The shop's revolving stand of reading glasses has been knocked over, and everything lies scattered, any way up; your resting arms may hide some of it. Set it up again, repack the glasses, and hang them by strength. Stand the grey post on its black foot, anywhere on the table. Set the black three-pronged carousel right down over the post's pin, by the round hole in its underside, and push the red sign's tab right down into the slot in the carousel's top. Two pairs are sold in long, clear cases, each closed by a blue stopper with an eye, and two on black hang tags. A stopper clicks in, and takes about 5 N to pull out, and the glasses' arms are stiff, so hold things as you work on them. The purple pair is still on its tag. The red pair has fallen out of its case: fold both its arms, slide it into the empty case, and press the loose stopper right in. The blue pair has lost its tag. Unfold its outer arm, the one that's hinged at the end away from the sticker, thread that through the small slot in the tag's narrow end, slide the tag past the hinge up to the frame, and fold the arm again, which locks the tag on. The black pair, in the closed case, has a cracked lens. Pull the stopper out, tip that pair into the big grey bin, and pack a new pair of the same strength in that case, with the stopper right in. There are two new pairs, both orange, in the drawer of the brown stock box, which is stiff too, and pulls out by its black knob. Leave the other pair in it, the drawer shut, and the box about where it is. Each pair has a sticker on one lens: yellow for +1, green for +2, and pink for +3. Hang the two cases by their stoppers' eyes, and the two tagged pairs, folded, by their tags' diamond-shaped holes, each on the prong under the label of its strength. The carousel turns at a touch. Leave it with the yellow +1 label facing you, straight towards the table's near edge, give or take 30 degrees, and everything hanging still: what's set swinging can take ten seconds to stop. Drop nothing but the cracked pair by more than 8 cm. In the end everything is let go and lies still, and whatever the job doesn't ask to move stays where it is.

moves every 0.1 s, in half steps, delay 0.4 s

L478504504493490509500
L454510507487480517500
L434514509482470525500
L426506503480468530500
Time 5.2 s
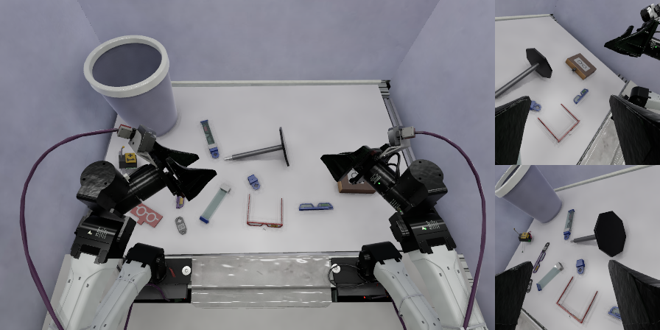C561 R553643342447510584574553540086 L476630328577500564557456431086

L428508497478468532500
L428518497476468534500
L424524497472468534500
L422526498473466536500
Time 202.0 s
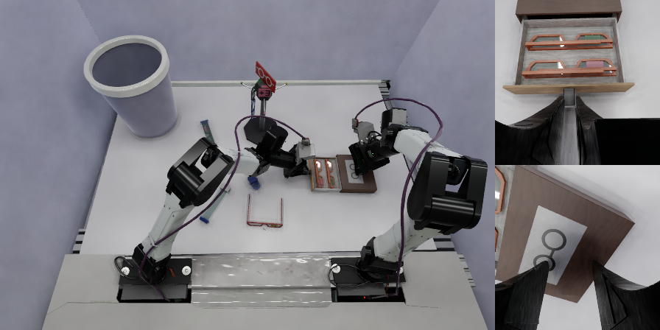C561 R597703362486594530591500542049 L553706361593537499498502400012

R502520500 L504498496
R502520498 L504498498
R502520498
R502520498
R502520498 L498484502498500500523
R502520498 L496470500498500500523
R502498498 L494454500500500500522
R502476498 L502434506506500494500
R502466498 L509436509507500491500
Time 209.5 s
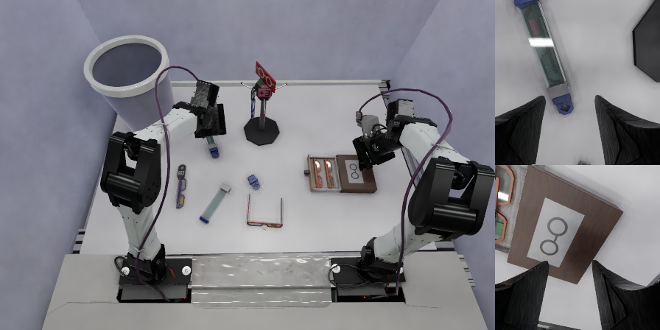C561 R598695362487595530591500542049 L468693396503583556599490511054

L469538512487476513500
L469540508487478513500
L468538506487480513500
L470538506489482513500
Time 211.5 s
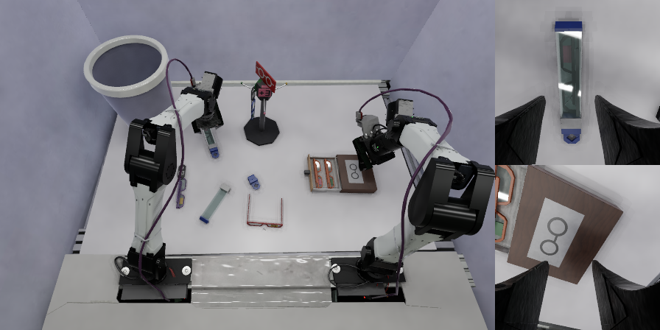C561 R598695362487595530591500542049 L461701403482587545594501534054

L507512479
L510520467502500498500
L511522463
L516504471508502497500
L524476494518502495500
L524466502522502494500
L520468505520502495500
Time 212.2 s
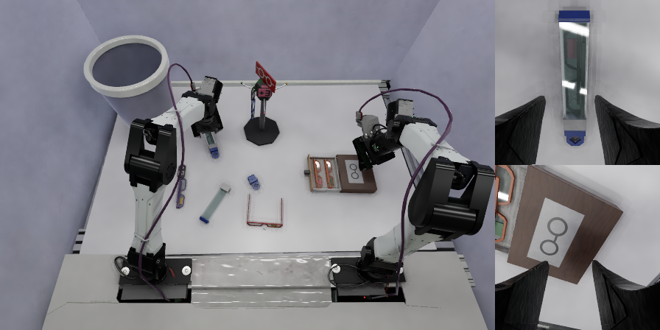C561 R598695362487595530591500542049 L459709397481590539594505535054

L515478507518502497500
L513482509516500497500
L511484511514500497500
L511490509512500497500
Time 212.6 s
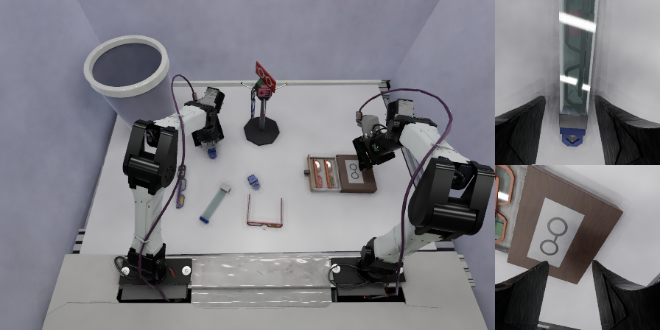C561 R598695362487595530591500542049 L461710394481589541594504534054

L511492507510502497500
L510492505510502497500
L510492501508502497500
L510492499506502500500
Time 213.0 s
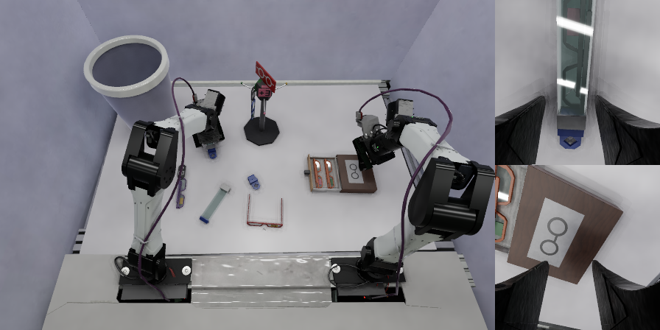C561 R598695362487595530591500542049 L461711395482588544594502535054

L508490499
L508492497
L508492497
L508492497
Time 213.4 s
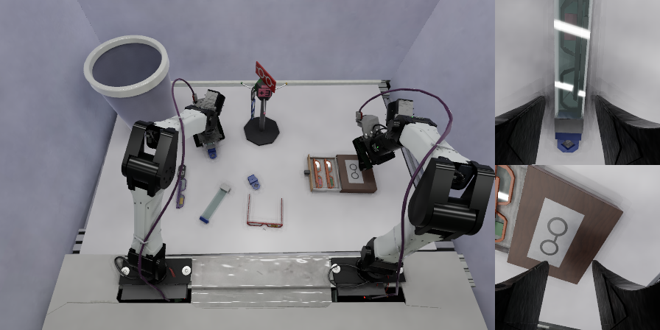C561 R598695362487595530591500542049 L462711396482587545594501535054

L508492497
L506492500
L502492500
L500492500
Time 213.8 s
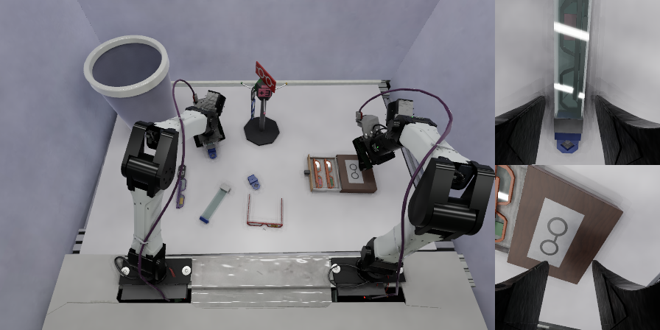C561 R598695362487595530591500542049 L462711395481586547594501535054

L498492502
L500494502
L498494500
L498496500
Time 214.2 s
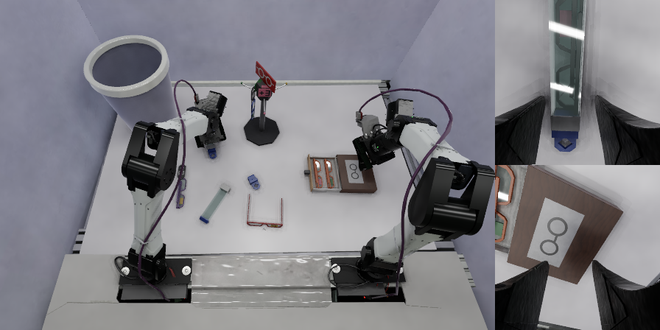C561 R598695362487595530591500542049 L463711395482586547594501534054

L498496500
hold
hold
L498500502500500500460
L498500502500500500460
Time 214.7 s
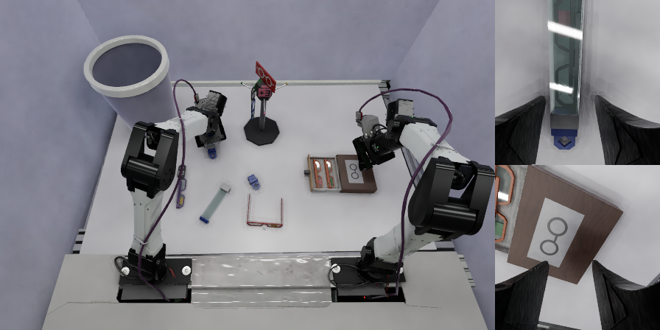C561 R598695362487595530591500542049 L463710395483586547594501534054

L500500502500500500460
L500500504500500500472
L500500504500500500471
L500500504500500500471
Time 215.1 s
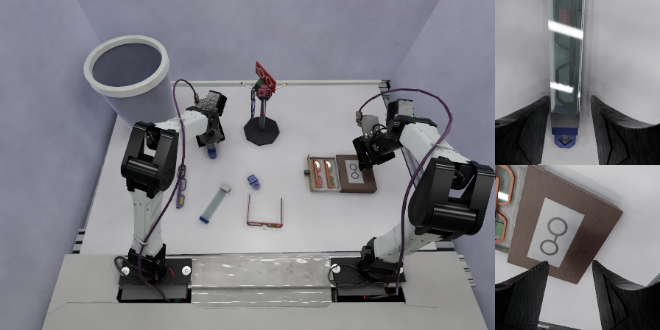C561 R598695362487595530591500542049 L463710395483587547594501534030

hold
hold
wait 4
L502500504
L500500504
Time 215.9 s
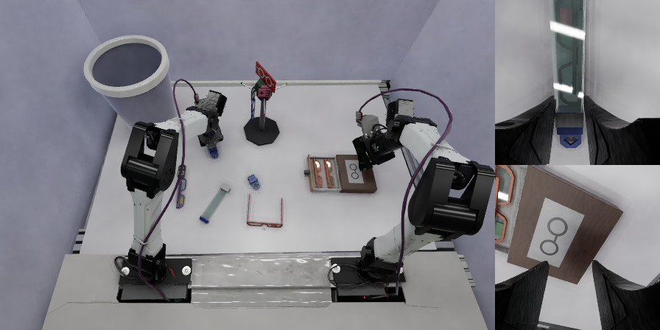C561 R598695362487595530591500542049 L463710395483587547594501534030

L500502504
L500502504
hold
hold
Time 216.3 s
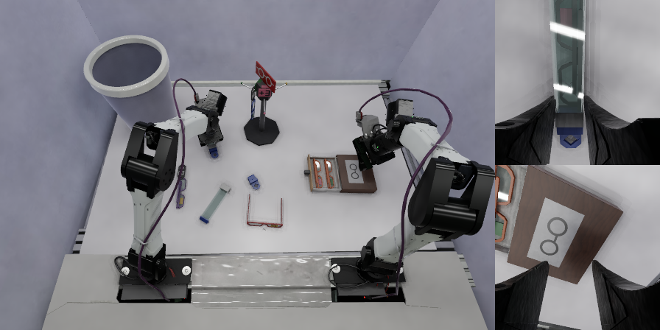C561 R598695362487595530591500542049 L463709395483587547594501533030

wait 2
L498504502
R478492498512490499500 L498476500
R453484493524480498500 L498450496
R439478492532472498500 L492442469501502492490
R432462501538468497500 L483442437501502484490
R439460514540470499500 L476446414500504478490
R439466512540470499500 L481444409504506468490
R432470507540466499500 L496444420507508459490
R422466506544462499500 L515454437507510451490
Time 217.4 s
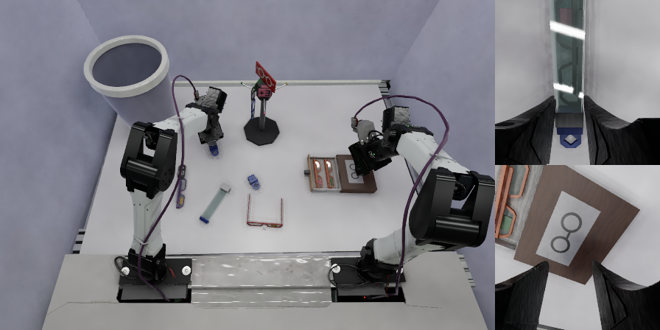C561 R593695358485593534588496548049 L464706394484587547594500533030

R418458508548460499500 L533456452506512445490
R419456510550462498500 L546458467506514441490
R420458510548462499500 L552460470504514440490
R420458508548462501500 L556456468504514438490
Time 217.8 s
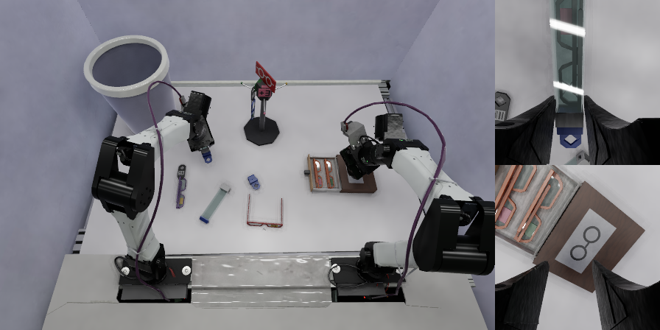C561 R583691357479585548578486560049 L460697380499588548593484532030

R420458508548462501500 L560452468505514435490
R420456508550464500500 L562448467505516435490
R418454508550462500500 L562444467507516435490
R418452508550464500500 L562440469507516435490
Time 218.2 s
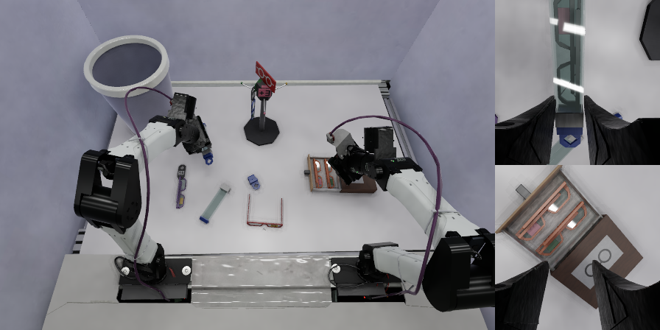C561 R573688356470576558567473569049 L463692378519585549589464528030

R420452510550466500500 L562440467507516433490
R422450508552466500500 L562436467507516433490
R424448507552466500500 L560434468507516433490
R424446507554468500500 L560432468509516433490
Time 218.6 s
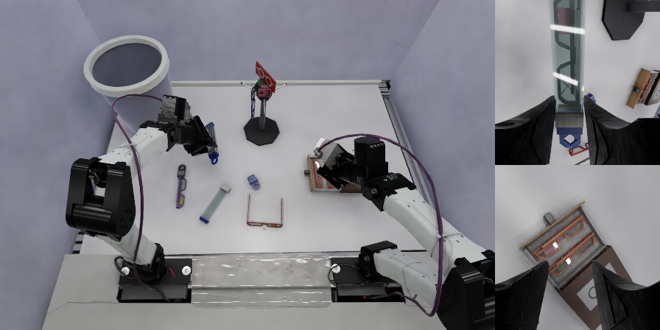C561 R561684354458564564553460575049 L470687374542576549578442524030

R422442508554468500500 L558428466509518433490
R422442506554468502500 L556426466511518431490
R422440506554468502500 L554422466511518431490
R422440504554468504500 L552420464513518433490
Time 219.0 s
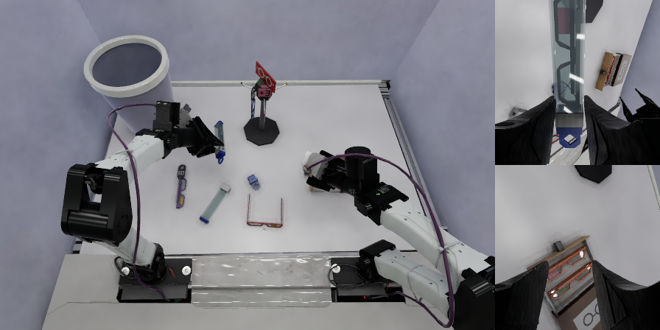C561 R548681352444551566536443574049 L478680371565559547557421521030

R420444502554466504500 L552416464513520433490
R422444498552466504500 L551416462515520435490
R419442496554464504500 L551422460513522435490
R415438492555462506500 L541448461509520451490
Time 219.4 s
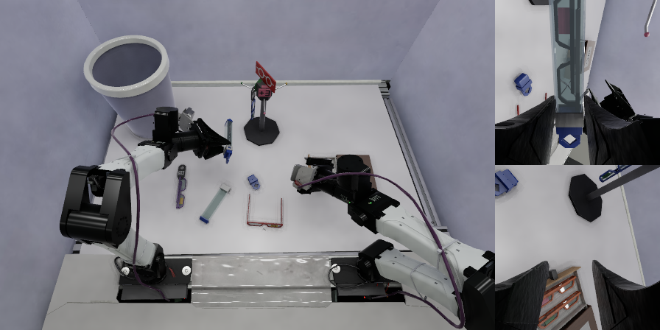C561 R537677351432538563522429566049 L485674369580538546533407519030

R413436490555462506500 L525466464506516470490
R415438486553462506500 L512476469507512483490
R415436484553460508500 L506484473507510491490
R419432484551462508500 L506496473504508494490
